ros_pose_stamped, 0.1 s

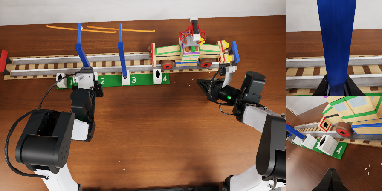R 394 -200 105, 60 73 -33, 44 -65 -62, 0. L 452 208 95, 98 0 -22, 0 -100 0, 16. Camera 29 22 899, 37 -1 -93, -4 -100 0
right_pose: {position: {x: 0.3936, y: -0.1996, z: 0.1048}, orientation: {x: -0.812, y: -0.066, z: -0.405, w: 0.416}}
right_gripper: {position: 0.0000}
left_pose: {position: {x: 0.4518, y: 0.2084, z: 0.0951}, orientation: {x: -0.780, y: 0.001, z: -0.626, w: 0.002}}
left_gripper: {position: 0.0165}

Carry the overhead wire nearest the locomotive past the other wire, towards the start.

right_pose: {position: {x: 0.3934, y: -0.1993, z: 0.1045}, orientation: {x: -0.812, y: -0.066, z: -0.405, w: 0.416}}
left_pose: {position: {x: 0.4415, y: 0.2095, z: 0.0666}, orientation: {x: -0.804, y: -0.001, z: -0.595, w: 0.003}}
left_gripper: {position: 0.0000}
